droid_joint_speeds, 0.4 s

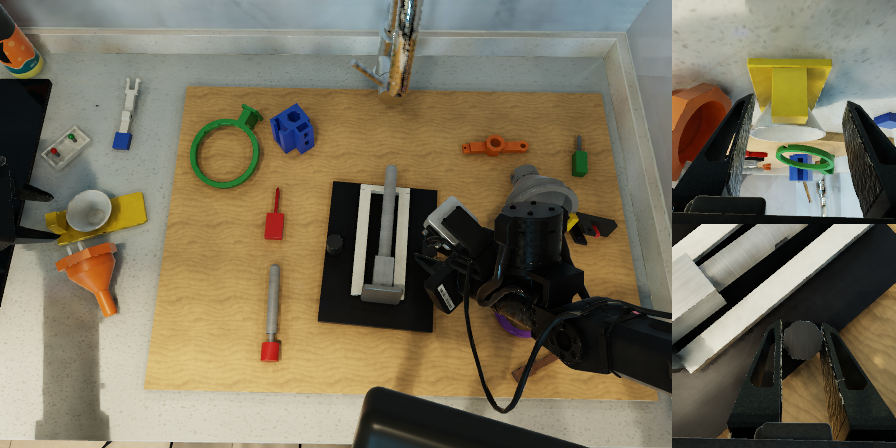R joints 35 119 -80 -11 7 -28, 429 -1 42, 38 60 -71, 85 -53 0, 20. L joints 44 120 -90 48 -47 -77, 347 508 38, 28 -43 -86, 85 52 2, 49. Camera 194 62 706, 34 10 -93, 27 -96 0

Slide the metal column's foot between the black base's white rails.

[0.00, 0.00, 0.00, 0.00, 0.00, 0.00, 0.94, -0.02, 0.00, 0.03, -0.04, 0.01, -0.03, 0.91]
